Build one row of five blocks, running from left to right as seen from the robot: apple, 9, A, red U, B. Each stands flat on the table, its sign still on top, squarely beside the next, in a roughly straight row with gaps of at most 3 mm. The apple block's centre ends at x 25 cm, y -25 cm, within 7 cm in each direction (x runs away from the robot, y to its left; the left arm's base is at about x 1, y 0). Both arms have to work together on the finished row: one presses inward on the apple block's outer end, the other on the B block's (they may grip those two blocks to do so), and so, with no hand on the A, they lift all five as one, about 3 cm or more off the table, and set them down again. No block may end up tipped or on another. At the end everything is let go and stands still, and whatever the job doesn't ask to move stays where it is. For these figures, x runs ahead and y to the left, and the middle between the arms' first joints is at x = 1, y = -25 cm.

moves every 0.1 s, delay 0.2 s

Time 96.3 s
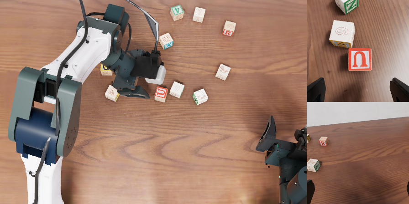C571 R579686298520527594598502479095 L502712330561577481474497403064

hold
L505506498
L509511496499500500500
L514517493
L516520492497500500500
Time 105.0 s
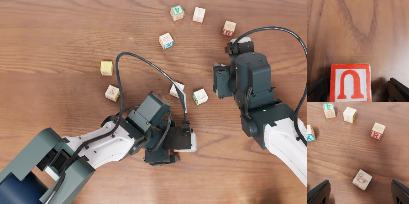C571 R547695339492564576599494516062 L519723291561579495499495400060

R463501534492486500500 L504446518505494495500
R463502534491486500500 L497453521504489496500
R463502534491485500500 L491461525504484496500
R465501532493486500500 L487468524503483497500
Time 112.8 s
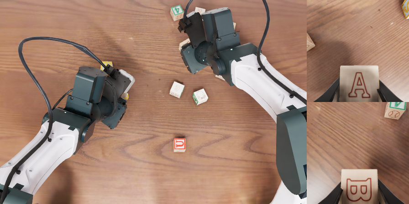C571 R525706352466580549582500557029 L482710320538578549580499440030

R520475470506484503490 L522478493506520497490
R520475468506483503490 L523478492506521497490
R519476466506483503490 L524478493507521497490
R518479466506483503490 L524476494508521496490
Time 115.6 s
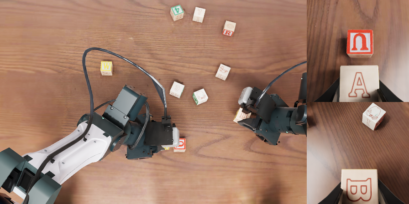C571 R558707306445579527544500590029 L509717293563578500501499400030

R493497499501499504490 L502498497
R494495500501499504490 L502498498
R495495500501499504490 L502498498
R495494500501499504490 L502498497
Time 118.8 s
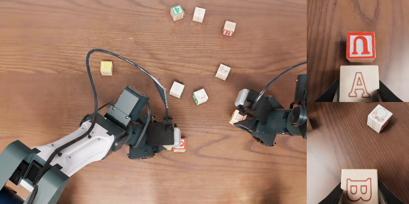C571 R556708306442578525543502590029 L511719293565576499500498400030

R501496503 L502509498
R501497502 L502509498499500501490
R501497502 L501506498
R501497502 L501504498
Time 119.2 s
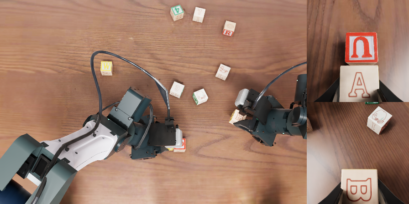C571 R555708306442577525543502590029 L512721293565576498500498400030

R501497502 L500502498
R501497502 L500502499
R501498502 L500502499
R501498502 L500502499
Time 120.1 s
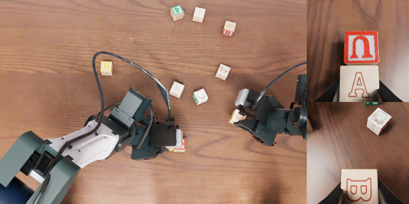C571 R555708306442577526542501591029 L512722293565576498499497400030

hold
hold
hold
hold
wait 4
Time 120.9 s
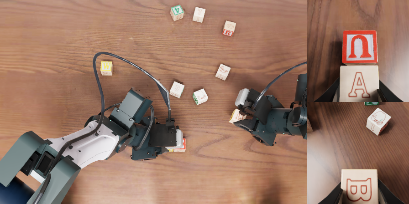C571 R555708306442577526542501591029 L512723293564577498500497400030

hold
L500502499
L500505499500500501490
L499505499500500501531
L499503499499500501531
L498503499499500501521
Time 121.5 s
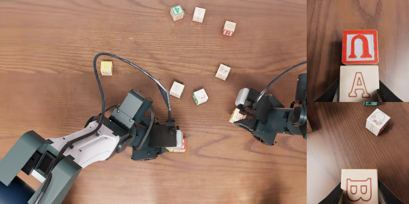C571 R556707306442577526542501591029 L512723293564576498499498400035

hold
L502484504502500499500
L505467508504500498500
L505446514505501497500
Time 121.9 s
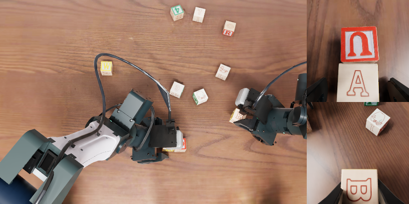C571 R556707306442577526542501591029 L512724293564577498499497400060

L508428525509503494500
L509434539510507494500
L506450547509512496500
L505467543507513497500
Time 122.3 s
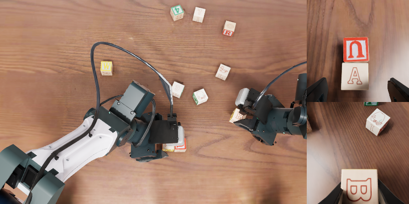C571 R556707306442577526542501591029 L511712293562579495499494400060

L505482542506515497500
L504488543505517497500
L505489545505516497500
L505487547506517496500
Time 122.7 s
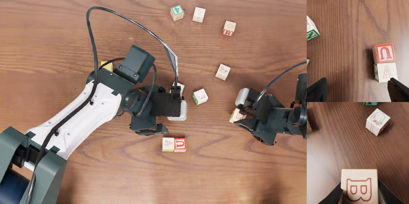C571 R556707306442577526542501591029 L512705306559580489490494401060

L505484548507517496500
L505485542508515495500
L504486539508514494500
L502487537506513495500
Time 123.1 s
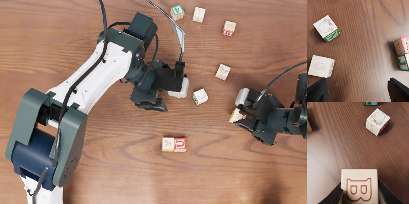C571 R556707306442577526542501591029 L512704320555581481477493403060

L502489537506511495500
L502492533506509496500
L502496526505507496500
L503499523505505497500
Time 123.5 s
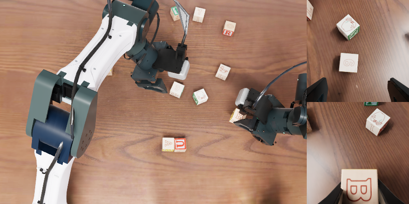C571 R556707306442577526542501591029 L513703330553581476466495406060

L503504513503504497500
L503507505502503498500
L503507501501502498500
L503505500
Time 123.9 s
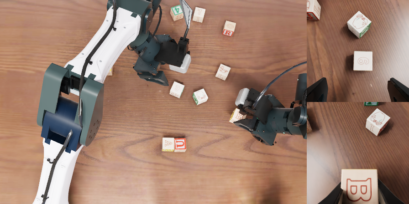C571 R556707306442577526542501591029 L514705335553581476462497407060

L502507496
L503507495
L503507493
L504505493498502499500
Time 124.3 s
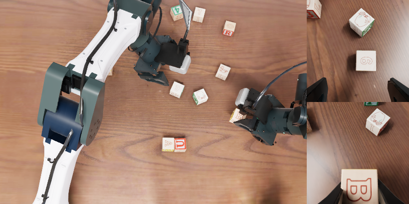C571 R556707306442577526542501591029 L514708336553581476462498408060

L504503494
L503502496
L502502496
L501501497
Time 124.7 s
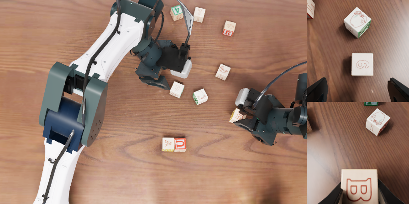C571 R556707306442577526542501591029 L515710334553581475461497408060

L502499498
L502498499
L502498499
L502498499
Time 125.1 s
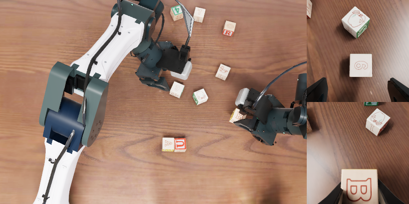C571 R556707306442577526542501591029 L515711333553581475460497408060

L502498499
L502498499
L502498499
L502498499
L502498499
L501498499
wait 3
L503506498499500499500
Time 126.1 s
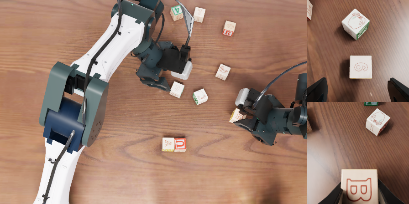C571 R556707306442577526542501591029 L516710333553581474460497408060

L505514496499500498500
L508522494498500497500
L508527491495500496500
L507526492495500496500
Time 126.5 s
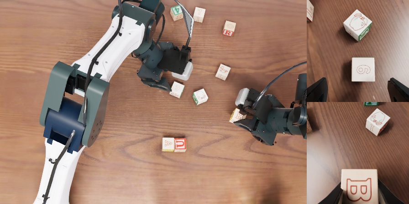C571 R556707306442577526542501591029 L517712333555580475460499408060

L506524492495499497500
L504518494496499498500
L504513495497499499500
L502509497497499500460
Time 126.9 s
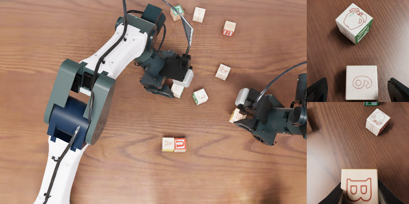C571 R556707306442577526542501591029 L519720332558577473459498409060

L501506497498499500460
L500505498498499500470
L500505498498499500481
L499505498498499501481
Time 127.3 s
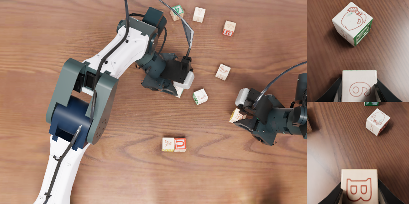C571 R556707306442577526542501591029 L520722331559576472459498409029

L499505498498499501481
L501485502501499500490
L503466505503499499490
L497453495503496498490
L493441488505493498490
L486448475505489498490
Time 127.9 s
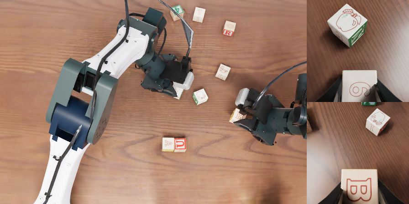C571 R556707306442577526542501591029 L520720330558575470459495409029

L482465471504486498490
L478484465500484500490
L483493476498487502490
L483493477498486502490
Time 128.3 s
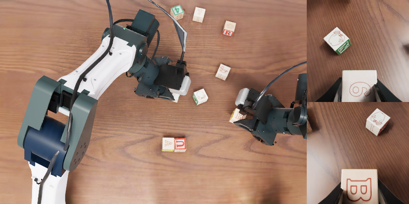C571 R556707306442577526542501591029 L516708321563575479467502406029

L481491477502485501490
L478491472501484501490
L478490473501484501490
L477493472500483501490
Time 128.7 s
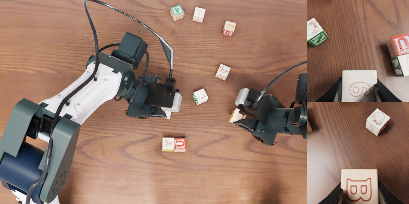C571 R556707306442577526542501591029 L510709310565575485479500402029

L479496475500484502490
L483496480501486502490
L487498487501489502490
L490501489501492502490
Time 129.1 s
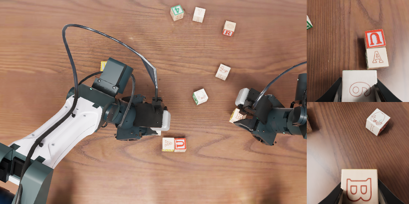C571 R556707306442577526542501591029 L504707300566575494492500400029

L492504493501494502490
L494506494502496501490
L496508496501497501490
L498509497501497502490
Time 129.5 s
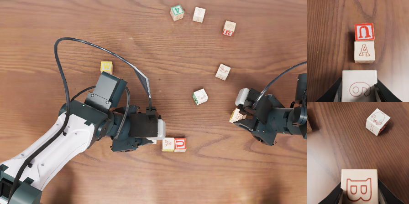C571 R556707306442577526542501591029 L502709295566575497498499400029

L499509499501498502490
L498508500500497502490
L497509500500497503490
L497510500499498503490
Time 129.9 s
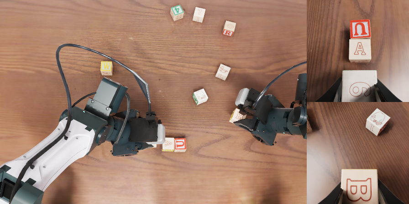C571 R556707306442577526542501591029 L502712293566575498498499400029

L497511499499498503490
L497512500499498503490
L497510500500498503490
L497507500500498502490
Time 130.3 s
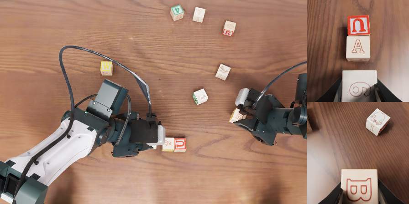C571 R556707306442577526542501591029 L502714293566575497498497400029

L497504501501498502490
L497503502501498502490
L497503502501498502490
L497503502501498502490
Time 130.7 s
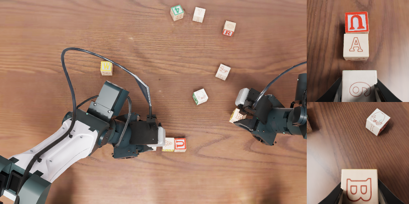C571 R556707306442577526542501591029 L502715292566575496498497400029

L497503502501498502490
L497503502501498502490
L497503502501498502490
L498502501
L498501501
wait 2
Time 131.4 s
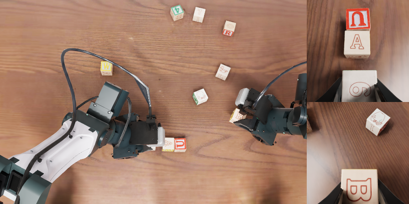C571 R556707306442577526542501591029 L501716292564576497499497400029

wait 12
L504503501
L506506500500499500490
L507509498
L505512496497499502490
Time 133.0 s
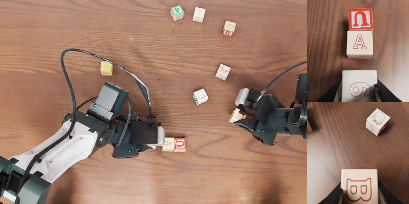C571 R556707306442577526542501591029 L502716293565576499500499400029

L503513496496499502490
L504513497496499502490
L505513497497499502490
L505513497497499502490
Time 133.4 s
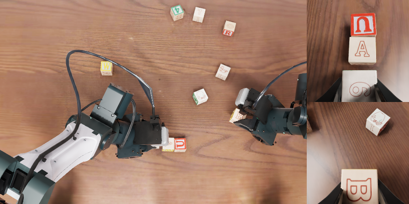C571 R556707306442577526542501591029 L504717294565576501501500400029

L502511496497499502490
L500510496496500502490
L500508496497500502490
L500507497497500502490
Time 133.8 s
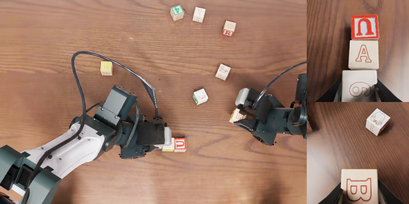C571 R556707306442577526542501591029 L505719294565576501502500400029

L500507497497500501490
L500507497
L500506497
L500507497497501502490
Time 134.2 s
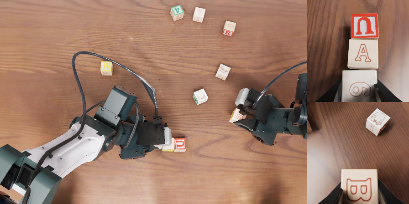C571 R556707306442577526542501591029 L505719294565576501502500400029

L500507497497501502490
L500507497
L500506497
L500505497
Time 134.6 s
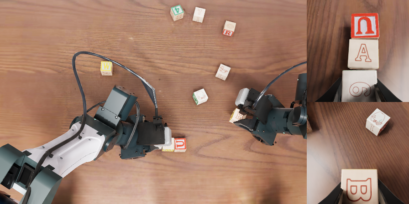C571 R556707306442577526542501591029 L505719294565576501502499400029

L501503498
L501502499
L501502499
L501502500
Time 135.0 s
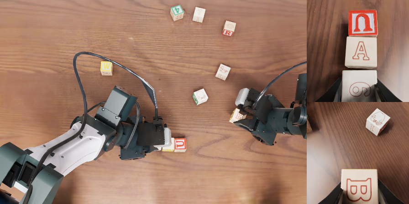C571 R556707306442577526542501591029 L505720293564577500502498400029

L501502500
L501502500
L501502500
L501502500
hold
L502499501
L502498502
L502498502
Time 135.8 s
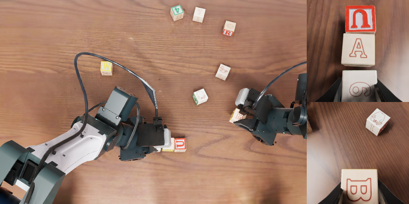C571 R556707306442577526542501591029 L505721292564577498502496400029

L502498503
L502500502
L502502501
L502502501502501499532
L501502501502501499532
L500502499501501500521
L500502498
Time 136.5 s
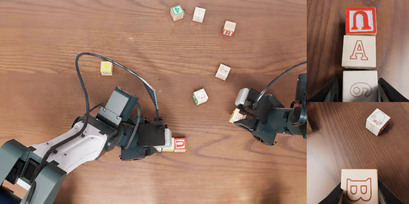C571 R556707306442577526542501591029 L505721293564577499502497400049

L502486503502501499500
L504470507505501498500
L509449514507499496500
L513433521510497495500
